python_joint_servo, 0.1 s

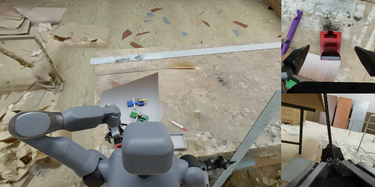R joints 92 -72 -133 72 21 23 61, 143 -746 -143, 14 -99 -1, -94 -14 30, 3. L joints 81 55 -61 -137 -37 -18 56, 206 155 135, -15 -4 -99, -30 95 1, 88. Camera -113 31 1141, 57 -2 -82, 0 -100 2
right.servo_j([1.598, -1.253, -2.319, 1.263, 0.362, 0.394, 1.070])
right.gripper.move(0.003)
left.servo_j([1.421, 0.954, -1.071, -2.393, -0.654, -0.309, 0.969])
left.gripper.move(0.088)

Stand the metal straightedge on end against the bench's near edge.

right.servo_j([1.611, -1.234, -2.335, 1.266, 0.392, 0.428, 1.081])
right.gripper.move(0.000)
